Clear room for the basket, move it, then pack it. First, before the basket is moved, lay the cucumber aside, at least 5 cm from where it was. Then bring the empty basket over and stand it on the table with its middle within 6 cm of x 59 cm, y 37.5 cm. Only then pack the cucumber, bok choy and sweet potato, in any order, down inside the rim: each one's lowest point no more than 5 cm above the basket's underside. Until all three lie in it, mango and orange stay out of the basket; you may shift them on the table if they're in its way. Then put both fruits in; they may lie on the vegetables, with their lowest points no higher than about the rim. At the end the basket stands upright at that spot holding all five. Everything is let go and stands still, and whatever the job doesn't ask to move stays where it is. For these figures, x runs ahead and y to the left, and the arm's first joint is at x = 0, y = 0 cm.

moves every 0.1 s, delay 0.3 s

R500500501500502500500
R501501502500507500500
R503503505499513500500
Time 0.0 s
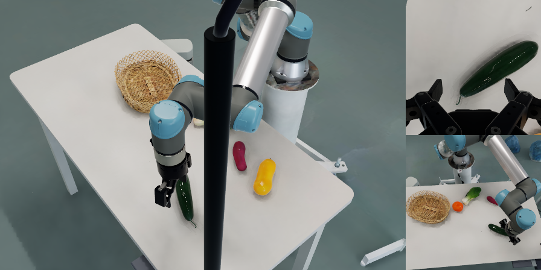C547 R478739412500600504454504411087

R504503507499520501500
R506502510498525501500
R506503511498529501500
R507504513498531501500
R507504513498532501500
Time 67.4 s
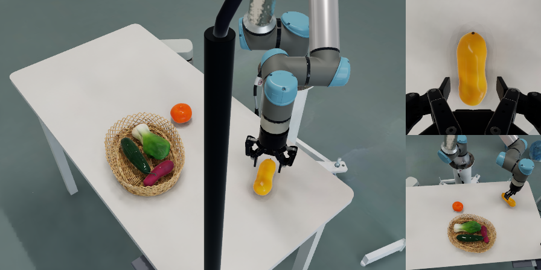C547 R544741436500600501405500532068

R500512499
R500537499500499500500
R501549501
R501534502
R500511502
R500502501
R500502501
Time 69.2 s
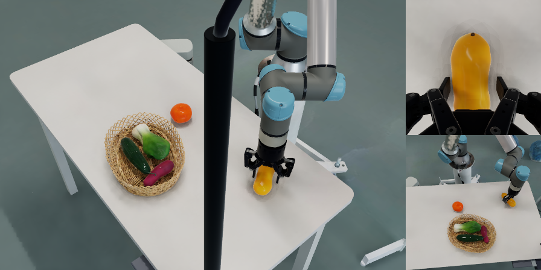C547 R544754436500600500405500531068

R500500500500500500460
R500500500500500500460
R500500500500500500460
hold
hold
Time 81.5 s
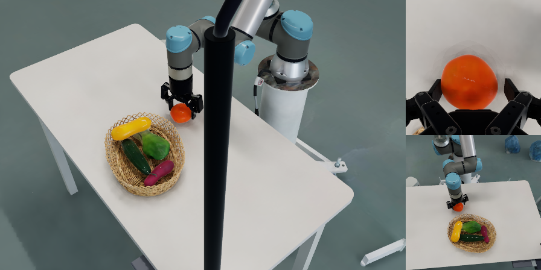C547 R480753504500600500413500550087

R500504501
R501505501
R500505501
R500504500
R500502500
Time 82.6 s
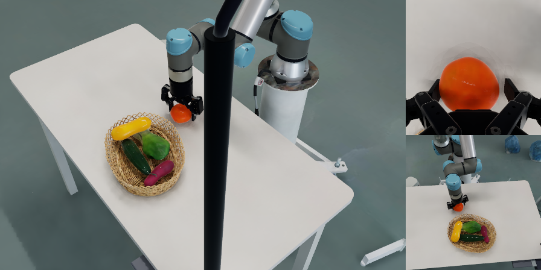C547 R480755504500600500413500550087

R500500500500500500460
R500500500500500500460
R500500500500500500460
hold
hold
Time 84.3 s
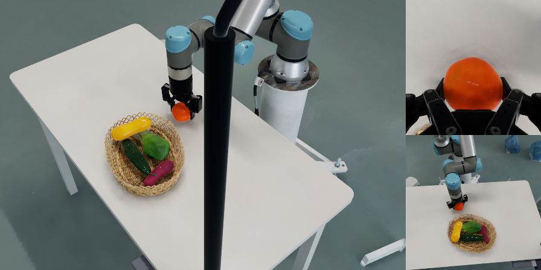C547 R480752504501600500413500549074

R488468462500492500490
R488470463500493500490
R492481477500495500490
R497493490
R500501501
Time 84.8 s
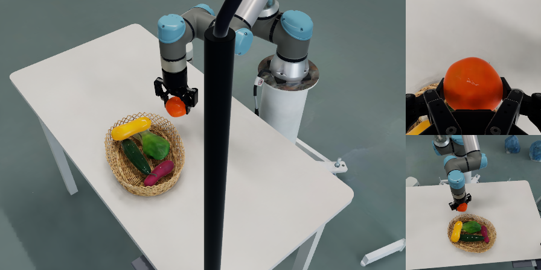C547 R476736492501600500409500542074

hold
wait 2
R497500494
R489499476500498500490
R479498451500497500490
R471500429500495500490
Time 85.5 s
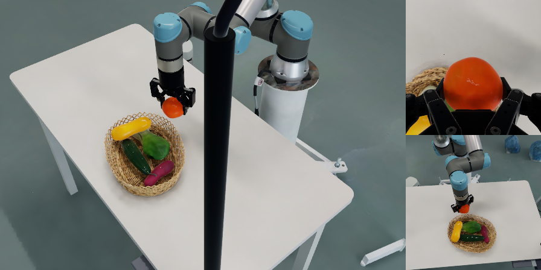C547 R474733488500600500408500539074

R468503415500494500490
R470508410500494500490
R474513412500494501490
R480516422500495501490
R486516439500495500490
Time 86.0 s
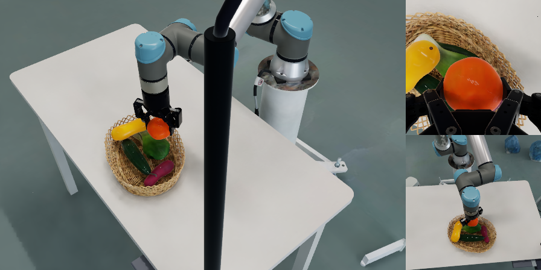C547 R463733461500600500406500533074

R493511462500497500490
R498505483
R500501496
hold
hold
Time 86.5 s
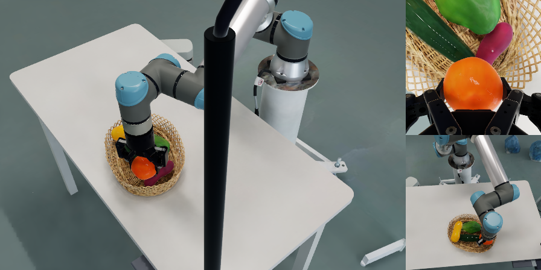C547 R456739433500600500404500526074

hold
R500503499
R500505499
R500507500
R501507500
R501507500
R500506500
R500506501500500499490
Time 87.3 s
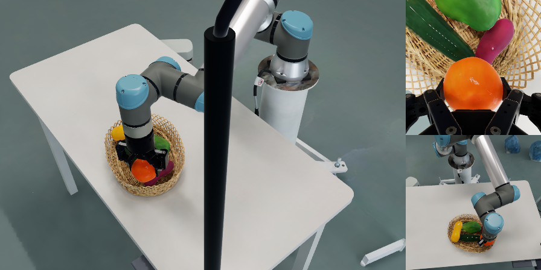C547 R456741432499600500404499526074

R500505501
R501505500
R500503500
R500504500
R500504500
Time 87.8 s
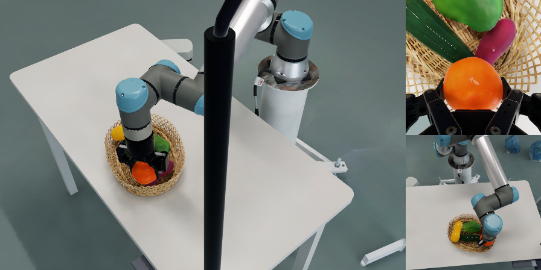C547 R456743432500600500404500526074

R501504500
R501503500
R501504501
R500504500
R501504500
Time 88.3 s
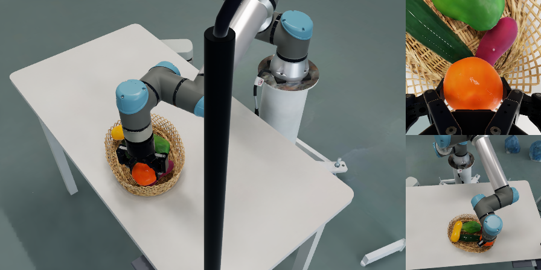C547 R456744432500600500404500526074

R500503500
R501503500
R501504501
R501504501
R501503501
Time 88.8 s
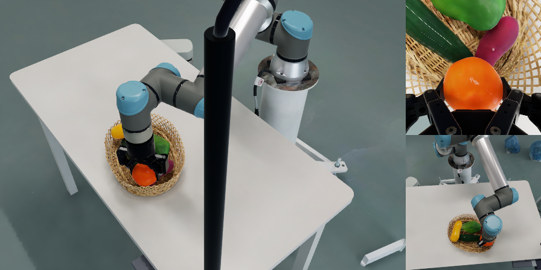C547 R456745432500600500404500526074

R501502501
R501502501
R501502501
R501502501
R501502501
R501502501
R501502501500499500514
R501502501500499500513
R501502501500500500513
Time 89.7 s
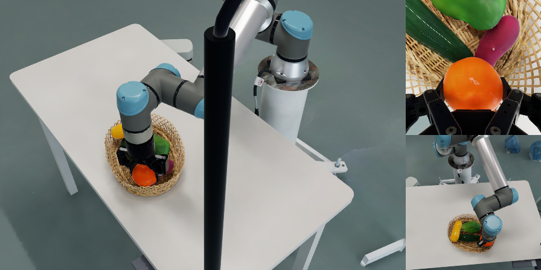C547 R455746432500600500404500526074

R501501501500500499510
hold
hold
hold
hold
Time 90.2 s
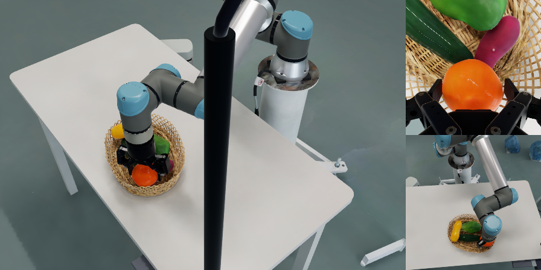C547 R456746432500600499403500526087

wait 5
R500491500
R500482500
R500467501
R500457500
R497452510
R495454520
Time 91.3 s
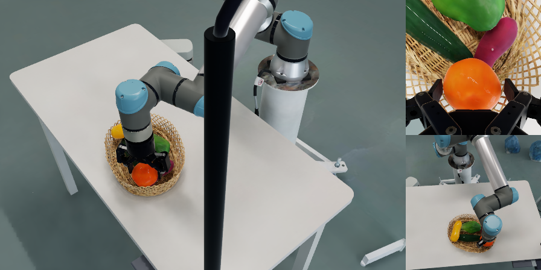C547 R456743432501600500403501526087

R492458533
R492462538
R491465542
R491466542
R495478527
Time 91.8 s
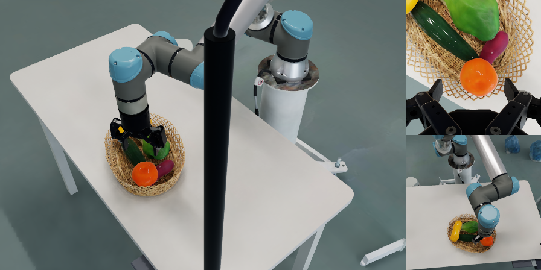C547 R454724440501600499403501526087

R499490512
R501498501
hold
hold
hold
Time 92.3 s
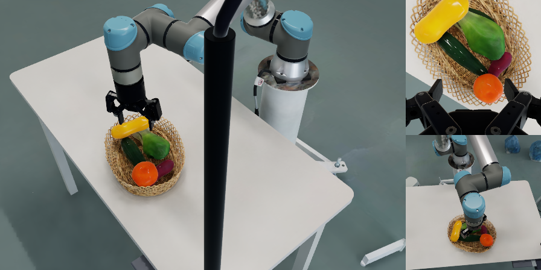C547 R451714452501600499403501526087

hold
hold
hold
hold
hold
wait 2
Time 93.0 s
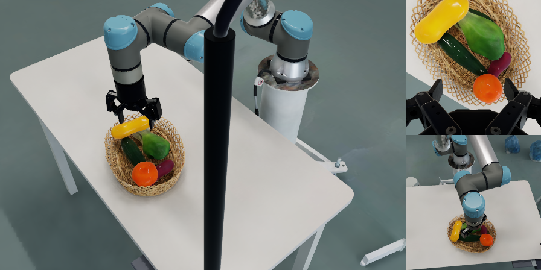C547 R451714452501600499403501526087

hold
hold
hold
hold
hold
